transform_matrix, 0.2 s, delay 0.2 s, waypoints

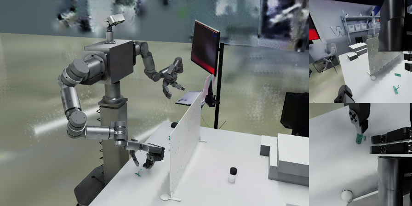R 304 -252 63, -15 -31 -94, -90 -34 26, 35, tips -108 -49 144, -115 -85 144, -91 -101 142, -51 -80 43, -35 -101 42. L 338 444 340, 92 0 -39, 14 -94 32, 168, tips -105 4 160, -204 187 112, -182 212 112, -47 83 41, -29 104 40. Camera 898 -1679 1015, -32 88 -34, 94 34 0
right matrix: 0.402 -0.903 -0.149 0.304 -0.886 -0.343 -0.312 -0.252 0.230 0.257 -0.938 0.063; gripper: 0.035; thumb: -0.108 -0.049 0.144; index: -0.115 -0.085 0.144; middle: -0.091 -0.101 0.142; ring: -0.051 -0.080 0.043; little: -0.035 -0.101 0.042
left matrix: 0.361 0.135 0.923 0.338 0.346 -0.938 0.002 0.444 0.866 0.319 -0.386 0.340; gripper: 0.168; thumb: -0.105 0.004 0.160; index: -0.204 0.187 0.112; middle: -0.182 0.212 0.112; ring: -0.047 0.083 0.041; little: -0.029 0.104 0.040

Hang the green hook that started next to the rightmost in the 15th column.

right matrix: 0.439 -0.888 -0.137 0.303 -0.868 -0.381 -0.317 -0.252 0.230 0.259 -0.938 0.049; gripper: 0.034; middle: -0.091 -0.100 0.141; ring: -0.051 -0.080 0.041; little: -0.035 -0.101 0.041
left index: -0.203 0.186 0.113; middle: -0.181 0.211 0.114; little: -0.029 0.104 0.039
